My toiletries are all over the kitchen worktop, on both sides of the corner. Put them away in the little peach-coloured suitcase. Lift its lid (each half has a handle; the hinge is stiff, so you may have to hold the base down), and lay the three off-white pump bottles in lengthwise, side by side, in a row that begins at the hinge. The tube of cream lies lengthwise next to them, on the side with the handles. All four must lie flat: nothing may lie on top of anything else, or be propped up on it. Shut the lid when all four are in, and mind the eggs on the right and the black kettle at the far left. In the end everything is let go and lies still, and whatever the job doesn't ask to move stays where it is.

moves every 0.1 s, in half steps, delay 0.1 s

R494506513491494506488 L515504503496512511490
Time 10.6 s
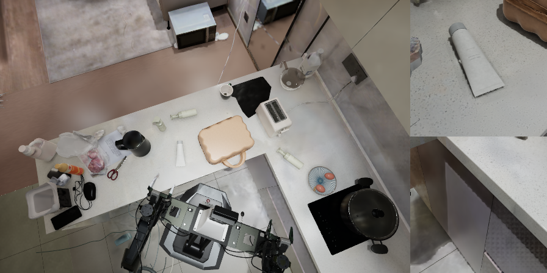C574 R600808218533522592594499467101 L447805278537516592593501463101

R489510526482488511489 L531510504490524522490
R485520541469484520476 L550518509483538532477
R483528550462482527482 L559520512483544538482
R484534558461482530472 L569522512485550539473
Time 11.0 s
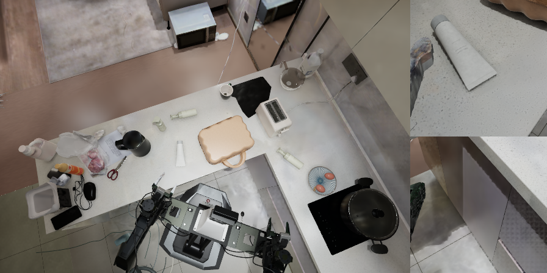C574 R597809223522533592597503475079 L454807279549528582583514446083

R483540562459480532481 L571524511487548541480
R474544570459476534472 L575526511493546540472
R473546576460478536481 L583526509497550539481
R469550585461478540484 L587530508505550538489
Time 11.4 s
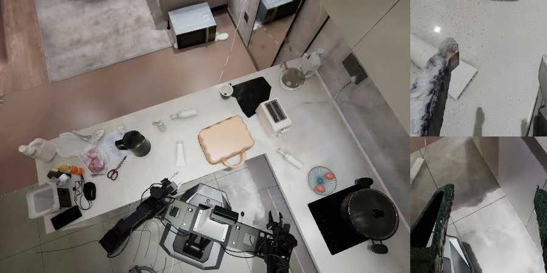C574 R594813234504553585597518485044 L468811281563547562555530422050

R468554591461476544493 L581530518511540537500
R465560598464478545500 L586534515519540535500
R467564606464480547500 L590534514522538533500
R463566610464480549500 L590536514525536528500
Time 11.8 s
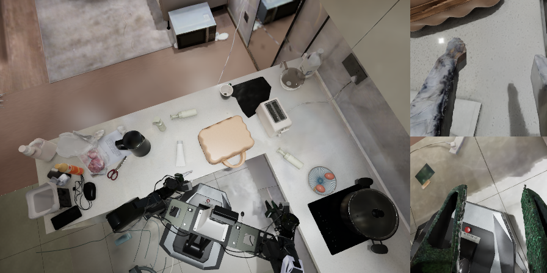C574 R589819248480564574592539492032 L484815285566556550521549416045

R464568612467480551500 L590534516529534525500
R464570612469482552500 L591536518533530524500
R465572610473484550500 L591536518537528524500
R467572606474484547500 L592536516539526521500
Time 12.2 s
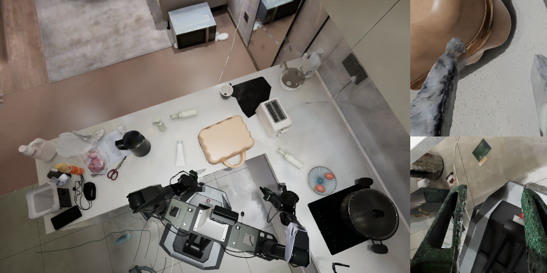C574 R583825268452562562577564495032 L501821288568556548493569428045

R468570601476486545500 L592536516540524519500
R469568597480488544500 L588534516539522515500
R469566597481488542500 L584534515539520513500
R470564593483488540500 L567528512532514510500
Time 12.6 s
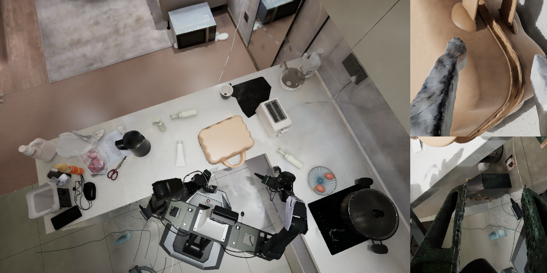C574 R577832288429549551554584493032 L519826292570549552474585454045

R470562591487488539500 L554524508526510507500
R475556572489490530500 L540516507520506507500
R480552557492490524500 L532510506515504503500
R483540540493492518500 L517506503509502502500
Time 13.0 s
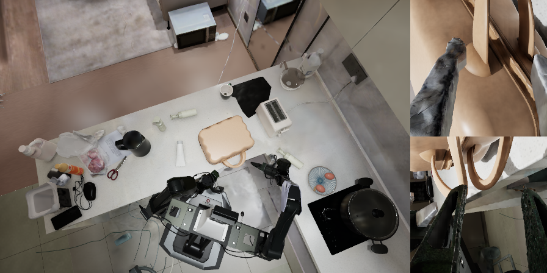C574 R573839304416534543533594490032 L529829294571543555468590471045

R485532531496494513500 L506506501
R488520514497496507500 L500502502
R493514505
R494506501
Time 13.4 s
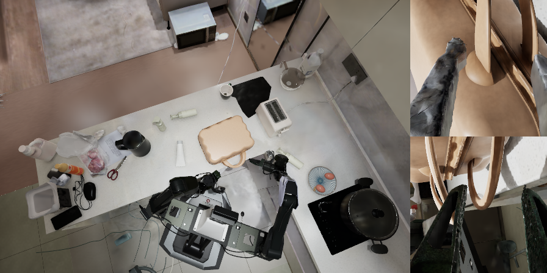C574 R572843309413529540526596488032 L530830294571542556467591474045

R494500501
R494500501
R494500501
R496500501
hold
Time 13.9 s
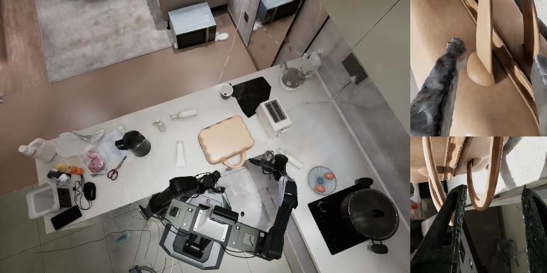C574 R572843309413529540526596488032 L530830294572542556467591474045

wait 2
R476510511 L519510515
R451518521 L538522528
R439524523 L541528533498500500495
R442526519 L534528530498502500495
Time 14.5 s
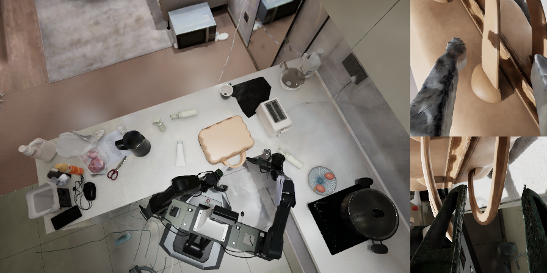C574 R566844312413528540526596489032 L535832297572541556468591474044

R460520514498500500491 L527520526500500500492
R471516509498500500491 L520516519500500500493
R485510505500500500471 L510510508500500502461
R494506503500500500475 L503504504500500502464
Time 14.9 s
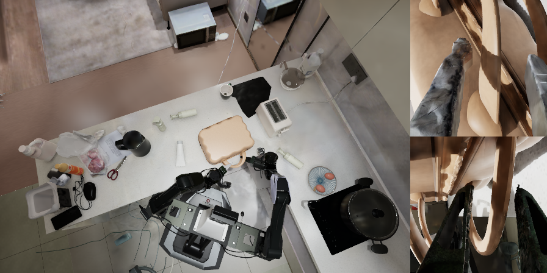C574 R559847314412528539526596489018 L540835301572541555467591475030

R500502502500502500489 L500500502498500500478
R502502502500502498493 L498502500498500500491
R502502502500500498493 L498502500500500500491
R502500502502500498493 L498502500500500500491
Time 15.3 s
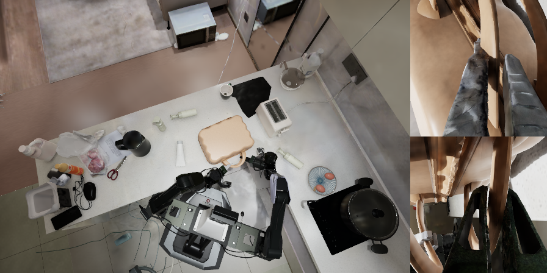C574 R559848315412528539525596488008 L540835301572542555467591475011

L498490500495500497491
L498476502491500494491
L497456507486502488491
L496434509483502483491
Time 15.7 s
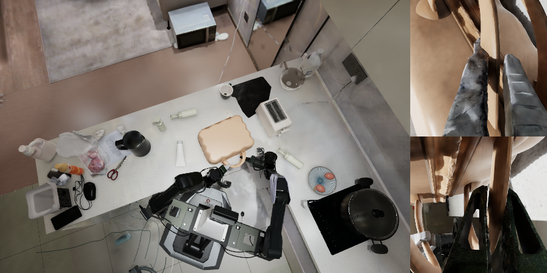C574 R558848314412528539525596488008 L540834301573543553468590471011

L493412518479500475491
L493396526477498472491
L488390535474498468491
L486386543476496468491
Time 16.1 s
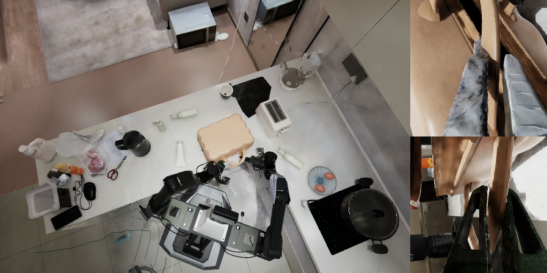C574 R558847314412528539526596489008 L539821303579542544479587455011

L483386552476494468491
L481388561476492468491
L478392569478490467491
L475396574478488467491
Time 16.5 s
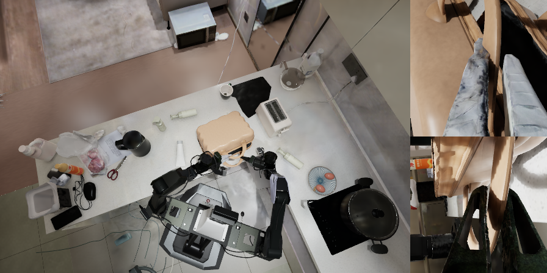C574 R558847315412528539526596490008 L536804310586536536494577437010

R498504498 L472404580478486469491
R498504498 L469410585477486472492
R500504498 L465420588477486472492
R497504496 L464426590477486472492
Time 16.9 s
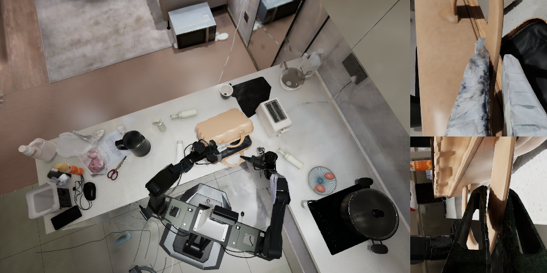C574 R559847315413528540526596490008 L531788323590527535511563423009

R497504496 L464436592475486474492
R498502498 L464446594475486476492
L463456596474486478493
L463466598472486479493
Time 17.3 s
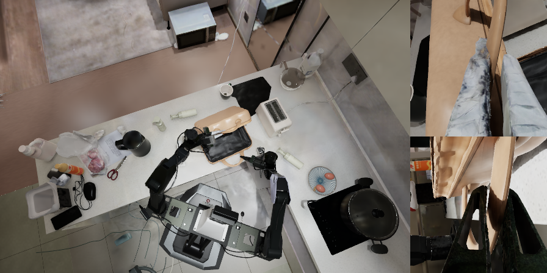C574 R559847315413528540526596490008 L525776339591518537526543414009

R498498498 L462476601472486479493
L460484601472486481493
R498496500 L460496601470484483493
R498496500 L462502603468484483493
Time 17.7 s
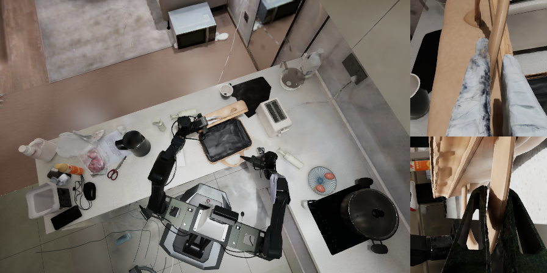C574 R559847315413528540526596489008 L518770357590513541538520410008

R498494500 L462512601467484484493
R498494500 L464518600467484484493
R498494500 L469524583471486487493
R498494500 L474526570474488491493
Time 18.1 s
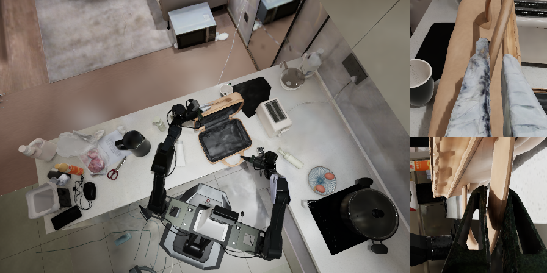C574 R559847315413528540526596489008 L510770375588512546547496412009

R498494500 L483522550480492493493
R498494500 L487524541483492495493
R498494500 L494518523489494496492
R498494500 L498518513492496499492
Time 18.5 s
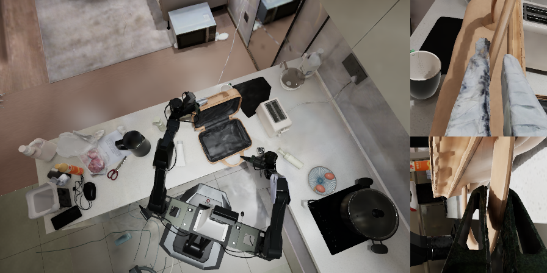C574 R559847315413528540526596489008 L506772383586512549550485415009

R498496500 L503512504
R498496500 L503514504
L503514504
L503514504
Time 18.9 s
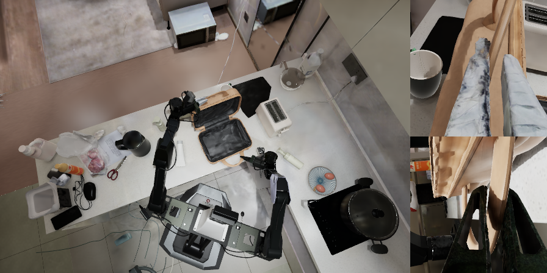C574 R559847315413529540526596488008 L506772384586513549551485415009

L502512502
L504510501
L504510499
L504510499
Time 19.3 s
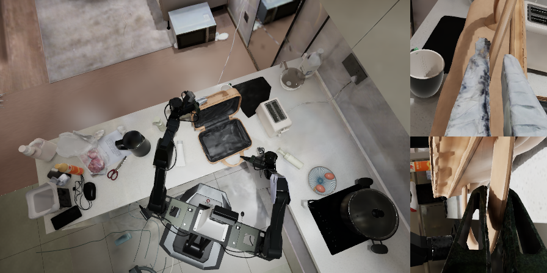C574 R559847315413529540526596488008 L506772385586513550552484416009

L504508499
L504508499
L504508499
L504508499
L504508499
L504508499
L504506499
L502506500
L502506500
L504506499
L502506500
R500500500500500500520 L502506500500502500538
R500500500500500500520 L502506498500502500538
R502500502500502500515 L500498498504502499530
R511502504 L490468500510500498511
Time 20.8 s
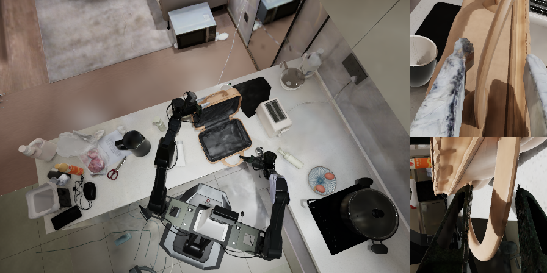C574 R557847315412528539526596489026 L508779385586517548551478417040

R511502504 L489460498512500498500
R509500502 L492470499510500498500
R507500503 L494490501
R504500501
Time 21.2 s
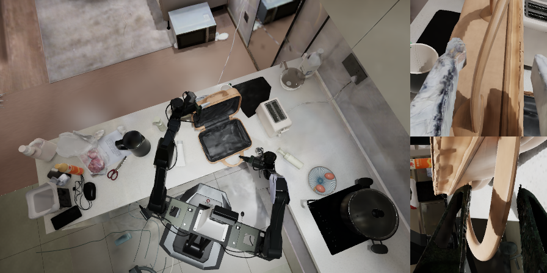C574 R558847315412528539526596489027 L507774384586514549551482416045

hold
hold
R521494492 L484500493
R539488483 L470496483
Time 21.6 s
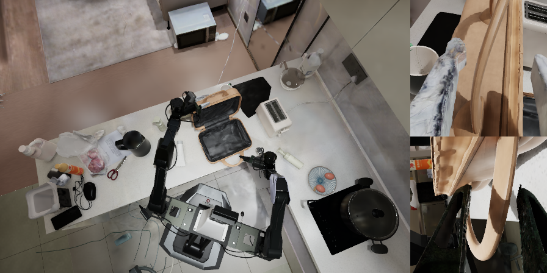C574 R558847315412528539526596489027 L507774384586514549550482416045

R569480477493506497500 L441494468496496501500
R585474476487510496500 L423486455496492499500
R592474483474524489500 L414500453480478493500
R592480493460536483500 L414518453465466488500
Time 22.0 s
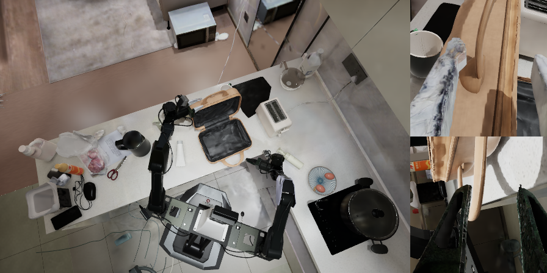C574 R570846310415534541528594479027 L495774378584515552554478419045

R585478499458540481505 L424538453461460487507
R582478501458540481505 L429544454463456486507
R582480501460542481520 L437552455465456488516
R579482500460544481518 L441558454468456490513
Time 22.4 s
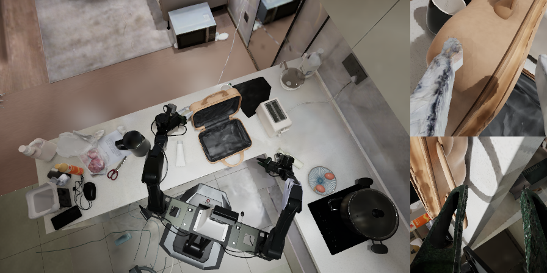C574 R587846309434558547528577443035 L480781370569523569570455445052

R579484498462548483527 L445566453470456491519
R577484498464550482519 L447572455470456493514
R579486498468550483527 L451578456473456497519
R577484498470552483519 L455582455476456500513
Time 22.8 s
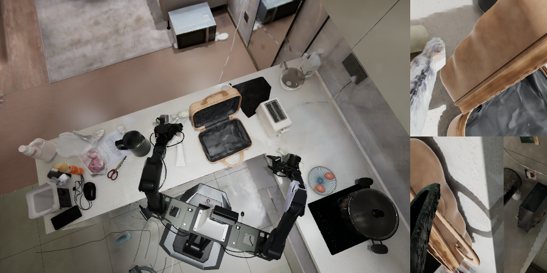C574 R603845308459579546511554417069 L468794363544536582580443482074

R579486496472554483514 L455586455479458506512
R577486496476556482506 L452588460481458510507
R577488496480558481500 L449588467487462517500
R576490494483556483500 L446590473490466522500
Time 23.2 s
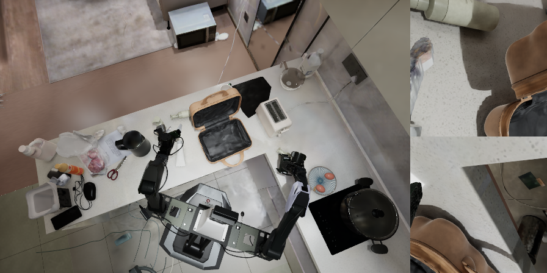C574 R619842306488591540480537409087 L457810356515548587584447515087

R572492493487556482500 L442596484492474532500
R572494491489556482500 L438594493493480542500
R555496492493544485500 L438586505494488546500
R546498496495534487500 L441580513497492547500
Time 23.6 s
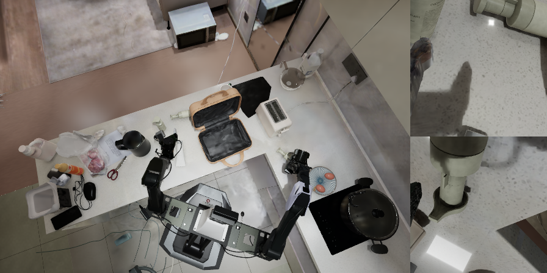C574 R633840305514594532450535421087 L445825354488550586590470531087

R532502496496524491500 L448564516499494539500
R524502498497518492500 L459554512498498531500
R512504498497510496500 L471536509498498523500
R504504499 L479526506499498516500
